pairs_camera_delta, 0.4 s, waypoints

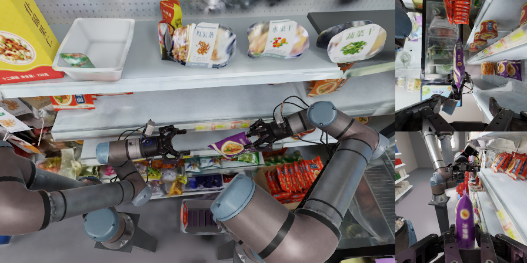R 191 41 851, -85 36 39, -12 -85 52, 38. L -34 37 799, 98 -13 13, -18 -84 52, 87. Camera 2042, 3 -52 -85

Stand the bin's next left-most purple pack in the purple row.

R: position x=+3 y=-27 z=-43 rotation rx=-0.7 ry=-4.9 rz=+2.1 grip=-38 | L: position x=+123 y=+17 z=+43 rotation rx=+0.8 ry=+5.2 rz=+0.4 grip=-19
